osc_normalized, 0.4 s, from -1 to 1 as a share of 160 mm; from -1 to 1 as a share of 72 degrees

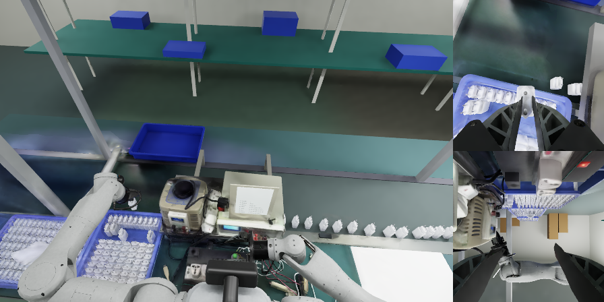R 241 19 267, 0 97 -26, -100 0 0, 70. L 448 489 245, 39 6 -92, 24 -97 4, 14. Camera -110 6 1178, 70 4 -71, 8 -100 2

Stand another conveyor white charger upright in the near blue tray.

[0.000, 0.000, 0.000, 0.000, 0.000, 0.000, -0.71, -0.325, 0.065, -0.134, 0.021, 0.003, -0.128, 0.82]
